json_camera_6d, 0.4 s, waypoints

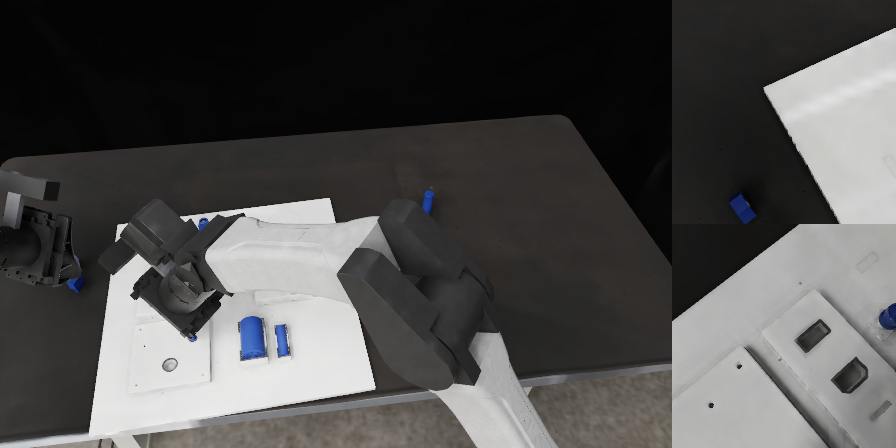R -209 151 770, -47 37 80, 51 -62 59, 10. L -416 72 825, 22 -1 97, 95 22 -22, 35. Camera 707, -1 -68 -73
{"right": {"position": [-0.209, 0.151, 0.770], "rotation": [-0.718, -0.688, -0.104, 0.514, -0.625, 0.588], "gripper": 0.010}, "left": {"position": [-0.416, 0.072, 0.825], "rotation": [0.210, -0.976, -0.059, 0.952, 0.218, -0.216], "gripper": 0.035}}

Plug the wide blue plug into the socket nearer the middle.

{"right": {"position": [-0.209, 0.155, 0.771], "rotation": [-0.724, -0.684, -0.094, 0.510, -0.622, 0.595], "gripper": 0.000}, "left": {"position": [-0.418, 0.089, 0.851], "rotation": [0.205, -0.977, -0.058, 0.954, 0.212, -0.211], "gripper": 0.035}}
